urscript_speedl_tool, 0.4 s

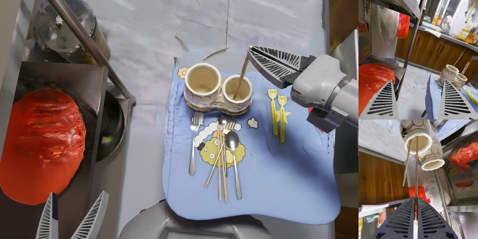R 116 586 274, -71 33 62, -70 -20 -69, 5. L -257 627 -18, 9 38 92, 95 -30 3, 119. Camera 857, -7 97 22, 100 7 0

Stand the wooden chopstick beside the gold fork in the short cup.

speedl(in_tool([0.041, -0.009, 0.014, 0.00, 0.01, 0.00]), a=5) # right
rq_move(255) # right
speedl(in_tool([0.000, 0.000, 0.000, 0.00, 0.00, 0.00]), a=5) # left
rq_move(2) # left
